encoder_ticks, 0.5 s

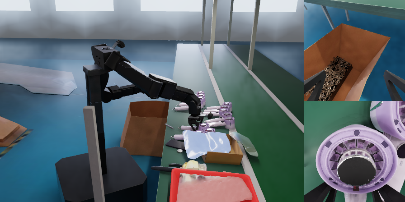R joints -52 73 73 -77 -112 -50 46, 481 -589 26, 9 -12 -99, -79 -61 0, 52. L joints 6 -8 0 87 1 0 -36, 611 268 -39, 84 8 -53, 2 -99 -12, 99. Torso joints 109. Base. Camera -436 -1901 784, 40 85 -34, 91 -42 0
1457,2877,2880,1174,772,1476,2577,52,2117,1954,2048,3042,2060,2053,1642,99,109,0,0,2048

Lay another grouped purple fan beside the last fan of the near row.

1460,2877,2877,1174,765,1477,2569,0,2117,1954,2048,3042,2060,2053,1642,99,109,0,0,2048
